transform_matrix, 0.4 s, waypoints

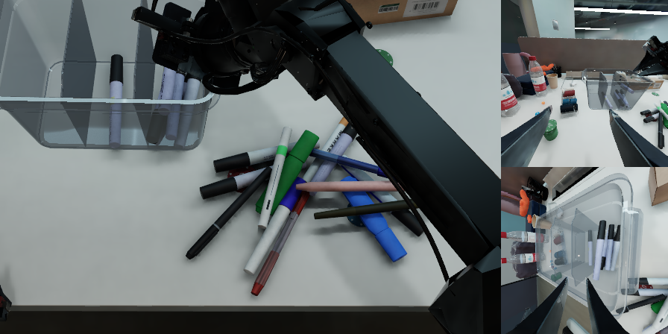R 453 83 185, 35 58 -74, 3 -79 -61, 29. L 250 300 178, 100 -1 -1, -1 -100 0, 88. Camera 0 1 847, 44 -1 -90, 2 -100 2
right matrix: 0.938 0.028 0.346 0.453 -0.191 -0.791 0.581 0.083 0.290 -0.611 -0.737 0.185; gripper: 0.029
left matrix: 0.011 -0.011 1.000 0.250 0.000 -1.000 -0.011 0.300 1.000 0.001 -0.011 0.178; gripper: 0.088

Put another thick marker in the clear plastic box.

right matrix: 0.931 0.033 0.364 0.458 -0.198 -0.791 0.579 0.084 0.307 -0.611 -0.730 0.183; gripper: 0.032
left matrix: 0.011 -0.011 1.000 0.250 0.000 -1.000 -0.011 0.300 1.000 0.000 -0.011 0.178
